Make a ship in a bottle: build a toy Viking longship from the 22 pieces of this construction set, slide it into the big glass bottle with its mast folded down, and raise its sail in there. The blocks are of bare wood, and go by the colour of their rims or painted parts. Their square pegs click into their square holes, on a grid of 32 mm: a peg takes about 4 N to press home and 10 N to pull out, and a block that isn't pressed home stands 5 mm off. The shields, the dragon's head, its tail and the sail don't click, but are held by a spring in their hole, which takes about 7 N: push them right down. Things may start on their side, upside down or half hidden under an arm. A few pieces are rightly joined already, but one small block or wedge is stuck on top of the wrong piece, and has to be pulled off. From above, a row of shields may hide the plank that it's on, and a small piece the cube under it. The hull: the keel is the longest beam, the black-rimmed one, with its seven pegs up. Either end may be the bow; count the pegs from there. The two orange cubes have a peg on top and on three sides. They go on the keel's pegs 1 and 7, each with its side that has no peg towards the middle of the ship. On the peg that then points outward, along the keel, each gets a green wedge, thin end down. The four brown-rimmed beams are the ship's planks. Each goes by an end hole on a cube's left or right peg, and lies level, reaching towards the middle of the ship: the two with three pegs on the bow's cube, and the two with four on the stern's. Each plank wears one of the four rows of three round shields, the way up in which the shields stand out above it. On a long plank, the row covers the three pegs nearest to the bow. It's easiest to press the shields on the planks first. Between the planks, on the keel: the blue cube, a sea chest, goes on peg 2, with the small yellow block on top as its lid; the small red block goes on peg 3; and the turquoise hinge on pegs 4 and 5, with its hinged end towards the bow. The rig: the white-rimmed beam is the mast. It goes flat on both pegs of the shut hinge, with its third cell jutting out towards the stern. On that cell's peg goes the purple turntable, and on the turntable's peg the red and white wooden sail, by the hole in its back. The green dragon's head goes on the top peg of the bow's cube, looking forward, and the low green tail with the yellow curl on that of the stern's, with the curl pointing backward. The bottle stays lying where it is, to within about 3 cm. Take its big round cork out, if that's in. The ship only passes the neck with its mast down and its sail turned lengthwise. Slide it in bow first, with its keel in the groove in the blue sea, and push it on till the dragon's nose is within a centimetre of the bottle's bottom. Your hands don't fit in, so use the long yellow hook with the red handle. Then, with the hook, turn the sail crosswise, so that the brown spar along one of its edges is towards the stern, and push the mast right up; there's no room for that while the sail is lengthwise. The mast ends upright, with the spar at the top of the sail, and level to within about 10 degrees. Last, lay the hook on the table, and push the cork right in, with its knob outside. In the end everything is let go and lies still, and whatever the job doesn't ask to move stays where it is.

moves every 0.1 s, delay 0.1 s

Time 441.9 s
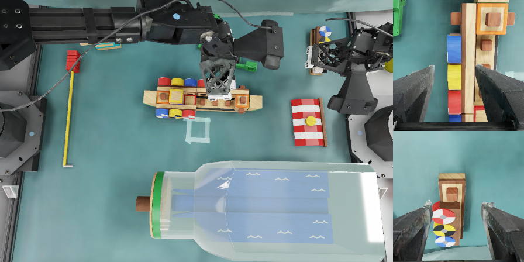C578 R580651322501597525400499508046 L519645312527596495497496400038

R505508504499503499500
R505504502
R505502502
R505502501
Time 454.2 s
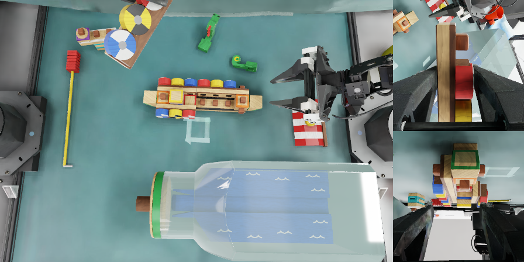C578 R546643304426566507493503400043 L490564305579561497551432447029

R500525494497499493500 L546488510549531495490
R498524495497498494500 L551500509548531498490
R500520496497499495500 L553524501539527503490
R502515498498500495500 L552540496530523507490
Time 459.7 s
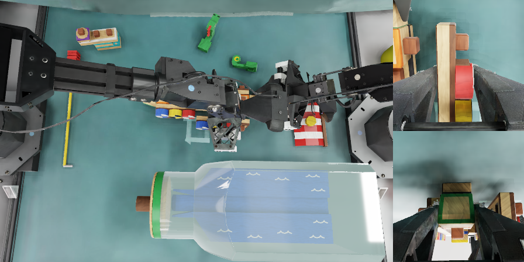C578 R538658302430572504494500400031 L522657287525597496497496400029

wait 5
L499499503501498499490
L498498505502497499490
L499498509502498499490
L499500510
L499501508
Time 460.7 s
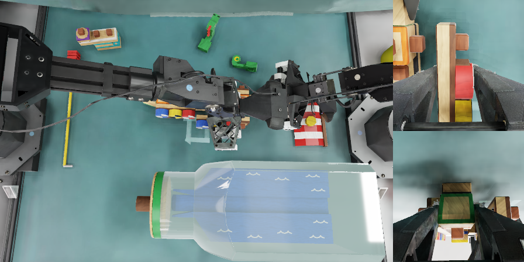C578 R538658302430572504494500400031 L522656288527596497499498400029

L499501507
L499501506
L499501504
L499501504
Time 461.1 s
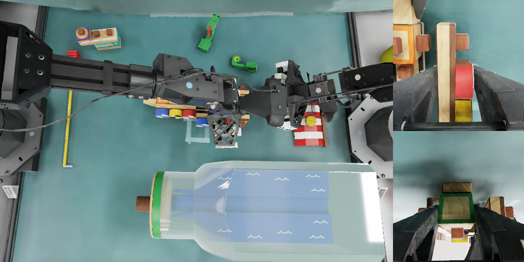C578 R538658302430572504494500400031 L522656290527596498500498400029

L498501504
L500500503
L500500502
hold
hold
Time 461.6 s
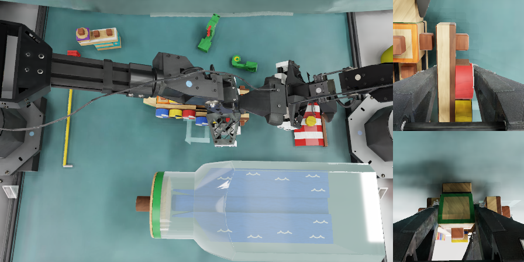C578 R538658302430572504494500400031 L522656290527596498500498400029

hold
L500500502
L500500504
L499500506500499500490
L499500508
L499501508500498500490
L499501509
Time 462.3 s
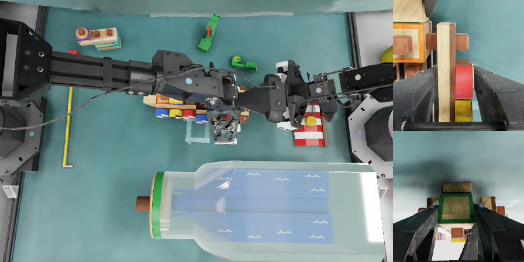C578 R538658302430572504494500400031 L522656292527596498500498400029

L499500510500497500490
L498501510500497500490
R500502495500498499490 L498501524500496500490
R501503489500496499490 L498500537501494500490
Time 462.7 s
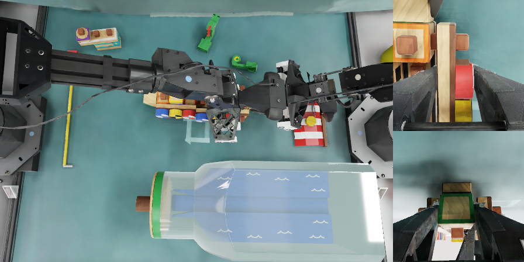C578 R538657302430572504494500400031 L522656293527596498500498400029

R501504485501494498490 L495500550501491500490
R501505481501492498490 L493499561501488500490
R501506479501491498490 L492500562502487500490
R501506478501491498490 L491499566502486500490
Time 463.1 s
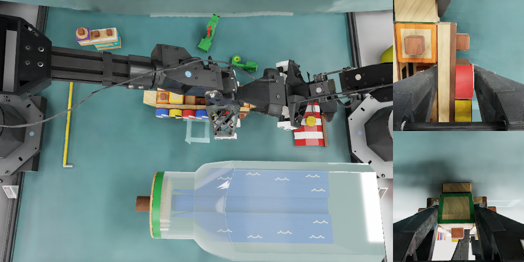C578 R538657302430572504494500400031 L522656294528596498500497400029

R501505478501491498490 L491499565502486500490
R501506478500491498490 L491499564502486500490
R500504486500495499490 L495500539502492500490
R499502494500498500490 L499500513501497500490
R499501498499499500490 L499501502501499501490
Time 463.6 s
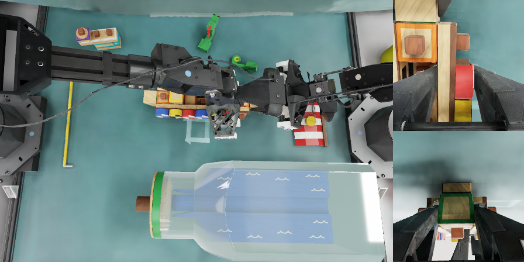C578 R538657303430572504494500400031 L522656295528596497500497400029

R499500500499500500490 L500501490501501501490
L500501492
L500501493
L501501495
